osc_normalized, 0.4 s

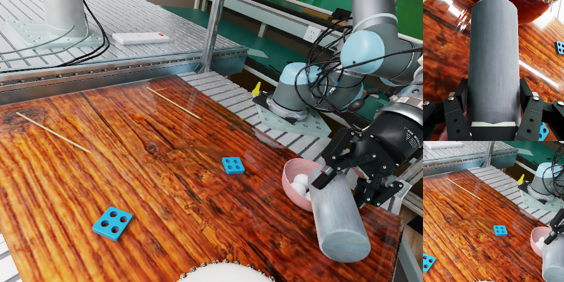R 395 266 103, 70 -10 -70, 34 -82 45, 64. Camera 753 242 364, -66 -45 -60, -67 71 21

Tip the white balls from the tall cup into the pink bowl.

[0.135, 0.097, 0.049, -0.570, 0.410, 0.113, -0.22]
